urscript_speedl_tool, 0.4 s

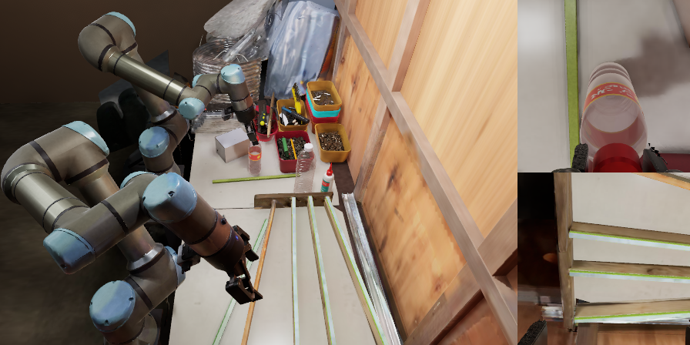R 0 700 385, 47 88 2, -6 1 100, 88. L -10 931 1125, 26 97 2, -10 0 99, 38. Camera 1115, 0 71 71, 100 -1 0

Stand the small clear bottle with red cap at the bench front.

speedl(in_tool([0.000, 0.000, 0.000, 0.00, 0.00, 0.00]), a=5) # right
rq_move(0) # right
speedl(in_tool([0.000, 0.000, -0.001, 0.00, 0.00, 0.00]), a=5) # left
rq_move(255) # left
